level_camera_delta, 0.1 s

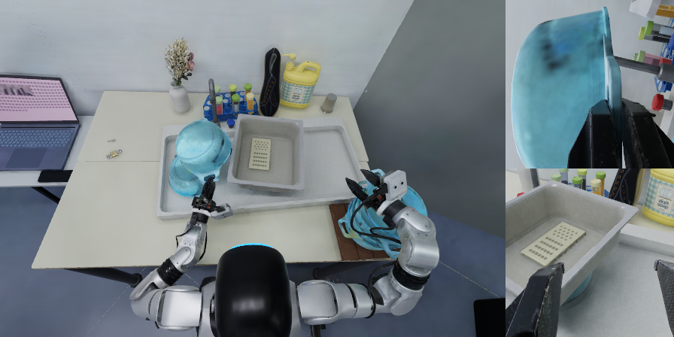R 296 542 308, -47 23 85, 87 -2 49, 45. L -92 689 363, 22 -17 96, 23 97 12, 5. Camera 868, 5 86 51, 100 -5 0

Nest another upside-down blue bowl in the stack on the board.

R472504524500495515501 L505498497503511489495
